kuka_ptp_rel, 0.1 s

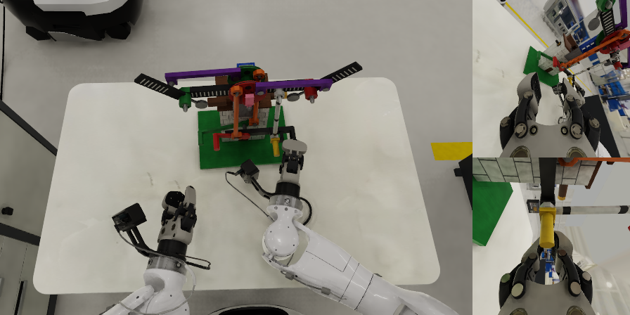R joints 114 78 -152 -77 -155 10 68, 546 -112 115, 97 -25 0, 1 0 100, 14. L joints 92 -39 -43 -129 -8 32 39, 414 150 178, 97 -18 -16, 1 -64 77, 40. Camera 186 53 897, 39 -2 -92, -6 -100 0

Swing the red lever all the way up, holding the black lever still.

R: PTP_REL {A1 -0.01, A2 0.03, A3 -0.01, A4 0.09, A5 -0.01, A6 0.07, A7 -0.02}
R: GRIP(7.2)
L: PTP_REL {A1 -0.05, A2 -0.02, A3 -0.05, A4 -0.01, A5 -0.01, A6 0.00, A7 -0.06}
L: GRIP(40.3)
